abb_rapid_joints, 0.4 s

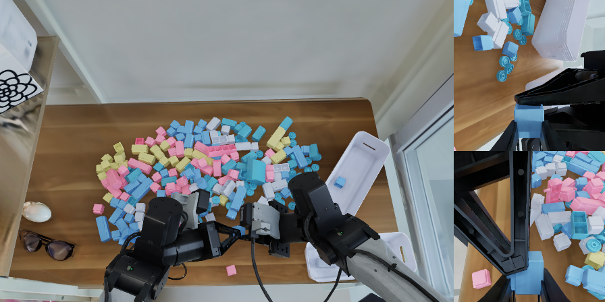R joints 27 68 33 -17 -44 -40, 195 0 121, 9 82 -57, 99 -12 -2, 20. L joints -24 55 28 -19 40 -44, 190 26 135, 23 -81 -55, -6 -57 82, 18. Camera 58 39 865, 40 -2 -92, -7 -100 -1
T_ROB_R: MoveAbsJ [26.8,68.0,33.3,-17.1,-43.7,-40.2], vmax, fine, tool0;
T_ROB_R: g_MoveTo 19.6;
T_ROB_L: MoveAbsJ [-24.1,55.0,28.3,-18.9,40.2,-44.2], vmax, fine, tool0;
T_ROB_L: g_MoveTo 17.7;

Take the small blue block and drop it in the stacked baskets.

T_ROB_R: MoveAbsJ [26.6,68.5,33.6,-17.3,-44.0,-40.9], vmax, fine, tool0;
T_ROB_R: g_MoveTo 3.7;
T_ROB_L: MoveAbsJ [-24.0,55.1,28.4,-18.9,40.1,-44.1], vmax, fine, tool0;
T_ROB_L: g_MoveTo 4.9;
